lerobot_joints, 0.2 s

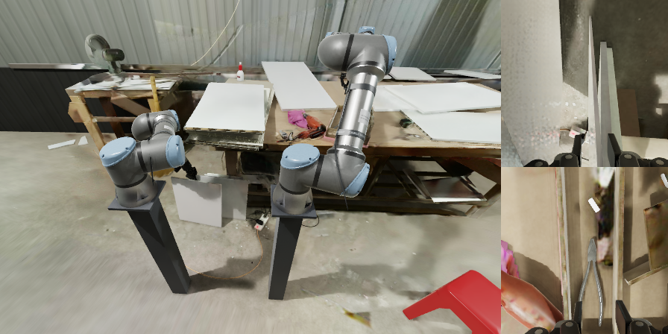R joints -109 -135 -47 -88 90 5, 705 -690 1053, -1 0 -100, -41 -91 1, 33. L joints -67 -190 -50 -55 67 -59, 654 317 363, -19 -51 -84, 98 -11 -16, 27. Camera -571 -171 1483, 78 4 -62, 5 -100 0
{"right_j1.pos": -108.9, "right_j2.pos": -135.0, "right_j3.pos": -47.1, "right_j4.pos": -88.2, "right_j5.pos": 89.8, "right_j6.pos": 5.2, "right_grip.pos": 38, "left_j1.pos": -67.5, "left_j2.pos": -189.6, "left_j3.pos": -49.9, "left_j4.pos": -54.8, "left_j5.pos": 66.5, "left_j6.pos": -59.1, "left_grip.pos": 31}

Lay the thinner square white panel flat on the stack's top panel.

{"right_j1.pos": -108.9, "right_j2.pos": -135.0, "right_j3.pos": -47.1, "right_j4.pos": -88.2, "right_j5.pos": 89.8, "right_j6.pos": 5.2, "right_grip.pos": 37, "left_j1.pos": -68.1, "left_j2.pos": -189.2, "left_j3.pos": -50.8, "left_j4.pos": -53.8, "left_j5.pos": 66.3, "left_j6.pos": -59.7, "left_grip.pos": 31}
